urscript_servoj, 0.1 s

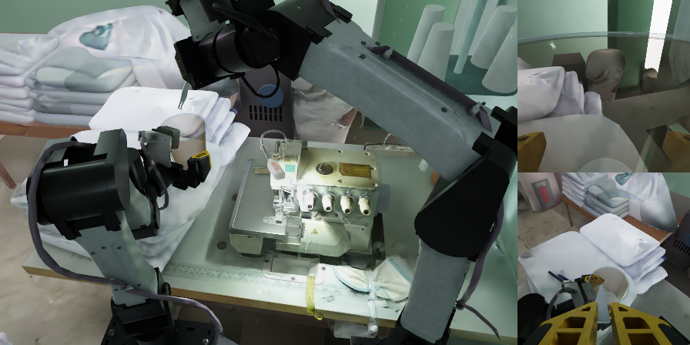R joints 59 96 115 -47 13 7, 269 158 438, 64 63 -44, 70 -71 0, 8. L joints 19 89 16 69 39 2, 361 239 179, 94 -34 -5, -34 -94 1, 86. Camera -252 -19 699, 72 12 -68, 11 -99 -5
servoj([1.0367, 1.6702, 2.0143, -0.8217, 0.2332, 0.1203]) # right
rq_move(233) # right
servoj([0.3335, 1.5458, 0.2753, 1.2007, 0.6872, 0.0291]) # left
rq_move(21) # left

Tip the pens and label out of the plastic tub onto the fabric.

rq_move(255) # right
rq_move(0) # left
